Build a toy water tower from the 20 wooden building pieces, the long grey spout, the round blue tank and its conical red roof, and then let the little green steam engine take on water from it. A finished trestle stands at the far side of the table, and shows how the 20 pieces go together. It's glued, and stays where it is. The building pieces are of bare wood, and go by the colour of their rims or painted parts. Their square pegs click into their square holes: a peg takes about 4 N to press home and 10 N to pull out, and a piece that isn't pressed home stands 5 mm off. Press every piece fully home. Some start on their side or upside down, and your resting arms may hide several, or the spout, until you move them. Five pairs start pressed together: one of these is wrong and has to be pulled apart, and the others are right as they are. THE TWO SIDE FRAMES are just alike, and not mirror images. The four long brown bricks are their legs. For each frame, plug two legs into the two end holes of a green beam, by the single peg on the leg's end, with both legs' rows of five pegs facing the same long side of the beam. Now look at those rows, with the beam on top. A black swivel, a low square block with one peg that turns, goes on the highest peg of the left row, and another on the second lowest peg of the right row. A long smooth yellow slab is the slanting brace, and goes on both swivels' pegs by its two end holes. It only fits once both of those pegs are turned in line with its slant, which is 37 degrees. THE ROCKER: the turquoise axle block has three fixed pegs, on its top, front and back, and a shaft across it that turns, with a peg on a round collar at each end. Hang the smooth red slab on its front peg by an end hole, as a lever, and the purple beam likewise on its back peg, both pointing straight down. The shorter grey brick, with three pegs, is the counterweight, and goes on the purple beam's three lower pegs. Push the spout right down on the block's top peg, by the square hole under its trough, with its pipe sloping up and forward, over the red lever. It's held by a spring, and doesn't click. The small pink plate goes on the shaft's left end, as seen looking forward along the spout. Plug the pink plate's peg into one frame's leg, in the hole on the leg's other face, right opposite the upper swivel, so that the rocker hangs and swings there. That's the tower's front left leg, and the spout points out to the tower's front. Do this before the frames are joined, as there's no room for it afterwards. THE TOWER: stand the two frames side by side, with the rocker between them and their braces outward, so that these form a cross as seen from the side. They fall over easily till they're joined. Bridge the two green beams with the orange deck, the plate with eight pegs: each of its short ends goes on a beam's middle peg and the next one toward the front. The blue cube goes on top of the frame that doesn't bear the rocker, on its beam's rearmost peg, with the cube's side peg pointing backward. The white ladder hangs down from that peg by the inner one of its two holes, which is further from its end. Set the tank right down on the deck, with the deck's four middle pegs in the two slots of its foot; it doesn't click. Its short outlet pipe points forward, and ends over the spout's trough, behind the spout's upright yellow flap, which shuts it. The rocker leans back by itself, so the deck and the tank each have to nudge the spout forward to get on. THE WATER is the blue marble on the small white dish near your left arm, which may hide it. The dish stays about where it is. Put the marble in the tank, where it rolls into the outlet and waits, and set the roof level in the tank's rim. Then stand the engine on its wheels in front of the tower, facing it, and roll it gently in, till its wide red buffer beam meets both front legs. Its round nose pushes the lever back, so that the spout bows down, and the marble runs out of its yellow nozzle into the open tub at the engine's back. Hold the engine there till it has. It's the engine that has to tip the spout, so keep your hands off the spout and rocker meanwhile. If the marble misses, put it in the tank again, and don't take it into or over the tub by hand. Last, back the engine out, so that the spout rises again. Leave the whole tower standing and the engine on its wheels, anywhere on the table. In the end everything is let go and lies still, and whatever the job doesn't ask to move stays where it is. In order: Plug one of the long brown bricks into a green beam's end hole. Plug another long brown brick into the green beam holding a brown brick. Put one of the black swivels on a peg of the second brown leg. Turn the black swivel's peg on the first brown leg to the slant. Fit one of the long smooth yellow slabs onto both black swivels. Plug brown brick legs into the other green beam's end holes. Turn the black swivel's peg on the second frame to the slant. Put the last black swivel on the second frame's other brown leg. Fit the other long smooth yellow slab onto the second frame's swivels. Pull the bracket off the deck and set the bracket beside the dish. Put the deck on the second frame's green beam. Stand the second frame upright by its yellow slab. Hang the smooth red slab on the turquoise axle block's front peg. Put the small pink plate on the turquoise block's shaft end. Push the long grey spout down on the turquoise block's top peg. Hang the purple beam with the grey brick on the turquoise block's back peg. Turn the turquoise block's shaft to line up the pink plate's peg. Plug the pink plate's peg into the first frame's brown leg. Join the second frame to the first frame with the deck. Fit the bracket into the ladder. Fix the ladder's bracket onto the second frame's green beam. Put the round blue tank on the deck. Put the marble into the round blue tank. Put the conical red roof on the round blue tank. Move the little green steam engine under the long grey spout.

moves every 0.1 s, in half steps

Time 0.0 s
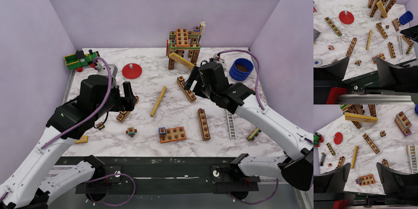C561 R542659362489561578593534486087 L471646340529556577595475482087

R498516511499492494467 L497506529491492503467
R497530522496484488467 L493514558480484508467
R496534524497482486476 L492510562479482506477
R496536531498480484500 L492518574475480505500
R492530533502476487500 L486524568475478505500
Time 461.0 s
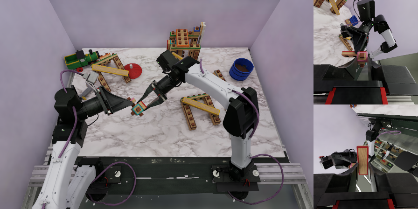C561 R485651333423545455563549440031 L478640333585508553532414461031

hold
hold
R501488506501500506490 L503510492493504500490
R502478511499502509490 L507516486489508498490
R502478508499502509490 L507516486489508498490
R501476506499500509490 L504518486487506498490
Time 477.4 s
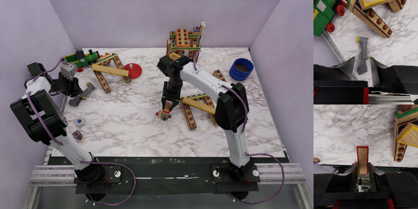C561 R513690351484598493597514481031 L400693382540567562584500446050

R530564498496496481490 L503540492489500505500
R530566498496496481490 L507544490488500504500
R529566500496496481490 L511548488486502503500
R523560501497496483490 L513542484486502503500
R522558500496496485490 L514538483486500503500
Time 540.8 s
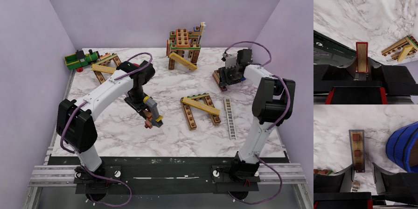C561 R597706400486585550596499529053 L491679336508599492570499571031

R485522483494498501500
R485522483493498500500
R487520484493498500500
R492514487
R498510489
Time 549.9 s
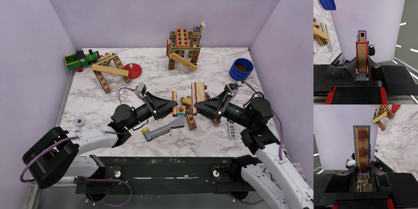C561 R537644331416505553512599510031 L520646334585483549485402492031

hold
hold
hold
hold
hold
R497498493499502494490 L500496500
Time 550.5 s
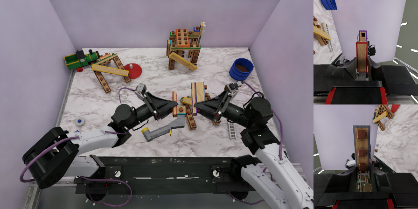C561 R537645331416506553513599509031 L521647334585483549485401492031

R493496488499504490490 L498496499
R495496489499504490490 L498496499
R492502494500504493490 L498494499
R492510502498506496490 L498494499
R489514505497504498490 L498492499
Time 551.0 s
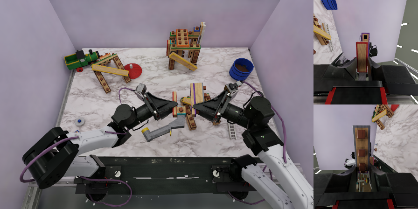C561 R535643328415509553516598510031 L521647334586484549486401492031

R488510504 L498494499
R490510508 L498494499
R490508508
R493508507
R497504508
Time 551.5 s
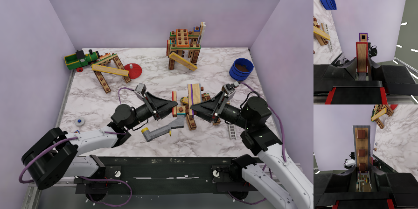C561 R533644328416510553517598509031 L520646334585483549485401492031

R498502506
R498502506
R498502506
R499502504
hold
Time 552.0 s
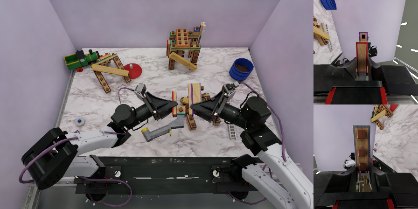C561 R533644329416510554517598509031 L520646334585483549485401492031

hold
R500504500
R498506499
R498508499
R498510499
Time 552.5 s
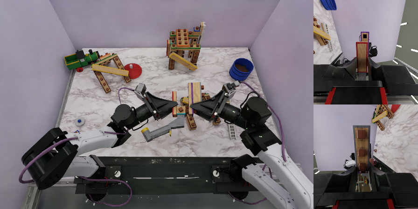C561 R533643329416508554517598511031 L520646334585483549485401492031

R500510500
R500508500
hold
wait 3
R497512498497500498490 L502488494503504495490
R492522497493498496490 L503474488506506492490
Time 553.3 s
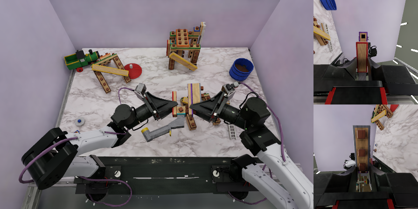C561 R533645329417509554517598509031 L520646334585483549485401492031

R494524498493500496490 L502470487506506492490
R497526498492498494490 L502466487507506490490
R500528500492500494490 L502462487508506488490
R502530501490500493490 L498458489509504487490
R503532502490500493490 L499454487510506485490
R504534501488500492490 L497450486510506485490
R501528498492500494490 L499460490509504487490
R501522496493498496490 L499468490507504490490
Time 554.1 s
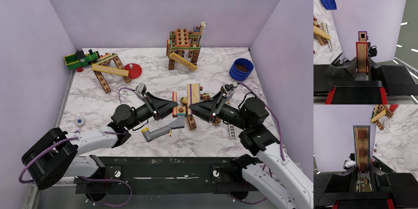C561 R532645329417509554517598509031 L521646334586483549486401492031

R501518496493498496490 L500474493506504492490
R499516494495498497490 L500478493504504493490
R499512494495498497490 L501482496503502495490
R499508494497496498490 L499488497
R497504493 L501494498501502498490
R499502494498496499490 L500496500
R499502494 L500494500
R499502494 L500494500
R499502494 L501494498
R499502494 L501494498
R499502494 L501494498
R499502494 L501494498
R499502494 L502494497
R499502497 L501496498
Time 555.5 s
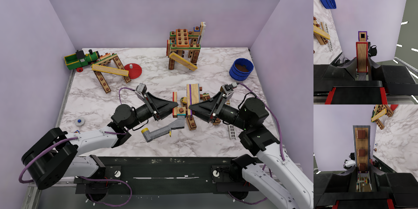C561 R532645329416509553516598509031 L521646333586483548486401492031

L500496500
L500496500
L502496501
L501496503
L501496503
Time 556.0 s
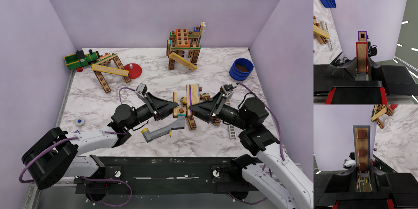C561 R532645329416510553516598508031 L521646333587484547486401492031

L499494502
L499494502
L499494502
L499494502
L500494500
L500494500
L500494500
L500494500
L500494500
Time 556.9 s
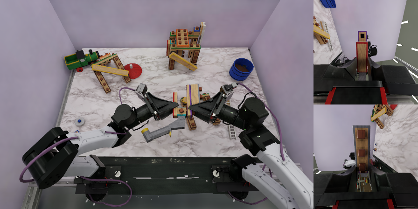C561 R532645329416510553517598508031 L521646333587483547485401492031

L499496502
L499496502
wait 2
R490510493498498499490 L509492487503506499490
R481516485 L516490472504514498490
R476524479496492502490 L519486467504516498490
R473532475491488506490 L522482464505518496490
R480532480491484503490 L522484467504516498490
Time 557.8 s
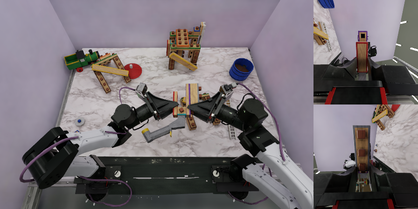C561 R531644329417508555516598510031 L521645333586482547484402491031

R483534482489480498490 L522490464504518501490
R481530478488480492490 L523488462506518499490
R479526474490482486490 L523488462506520499490
R481526468492488487490 L522486459506520499490
R482530466491492489490 L523488458506522499490
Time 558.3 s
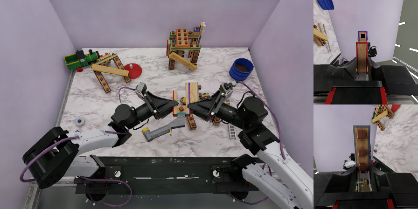C561 R530643329417509555517598511031 L521644334585481549483402491031

R483542465488492497490 L523494458503522502490
R483546467487490501490 L525496459503522502490
R484546473487484501490 L524498461502520504490
R484544477487480498490 L523498462503520502490
R490532486489486498490 L514500476501512503490
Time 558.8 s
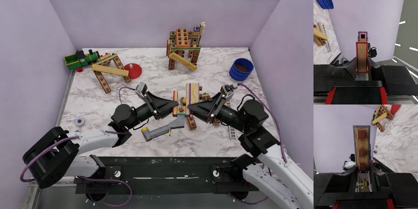C561 R531644329418508557517598511031 L521645334586481548483402490031

R493524493493490500490 L506504487501506503490
R496520495494494501490 L504504491501506503490
R500514500497498501490 L498508496498502503490
R502510504499500502490 L494512501498500503490
R506506506499502502490 L491514506497498505490
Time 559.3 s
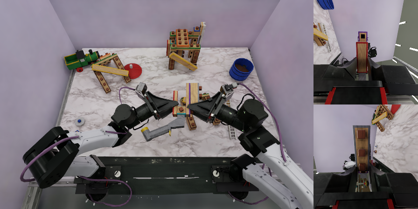C561 R531644329418508556517598511031 L521645334586481548483402491031

R506502506501504503490 L490516508497496505490
R508500510502506504490 L488518511497494505490
R508498510502506504490 L489518509497494505490
R508500510502506504490 L489518509497496505490
R504502505501504503490 L492516504497498505490
R502504501501502503490 L496514499497500505490
R500504500 L497514498
R500504500 L497514498
R500504500 L497514498
R503504502 L497514498
R503504502 L497514498
R503504502 L497514498
R501506503 L497514498
R501506503 L497512498
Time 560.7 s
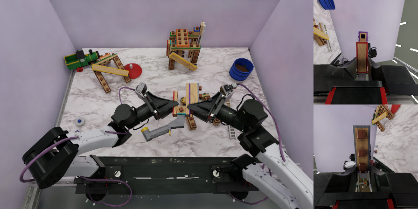C561 R531644329418507556516598511031 L521645334586482549484402492031

R501504503 L497510498
R501504503 L497508498
R501502503 L497508498
L497508498
L497508498
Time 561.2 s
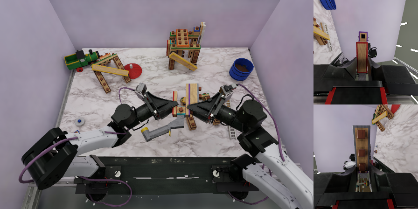C561 R530645329418507556516598510031 L521646334586483549485401492031

R502500504 L498506499
R502500504 L498504499
R502498504
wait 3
R502498501500500500519
R502498501500500500519
R502498501500500500518
